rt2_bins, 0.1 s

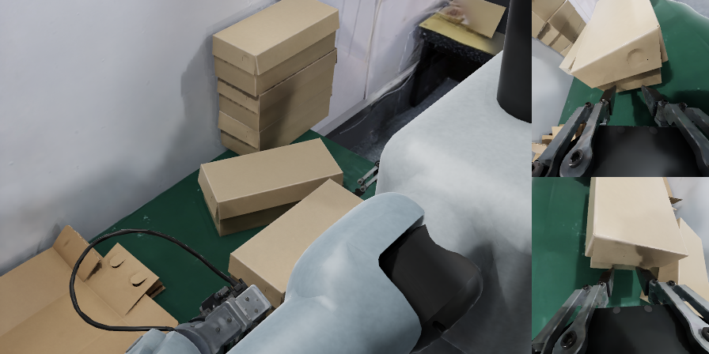R 289 -153 56, 38 60 -70, 88 -1 47, 40. L 286 104 55, 29 -78 -55, -88 1 -47, 45. Camera -171 561 888, 51 -55 -66, -73 -68 0

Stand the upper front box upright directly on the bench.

0 128 128 126 128 128 128 154 127 128 126 128 128 128 144
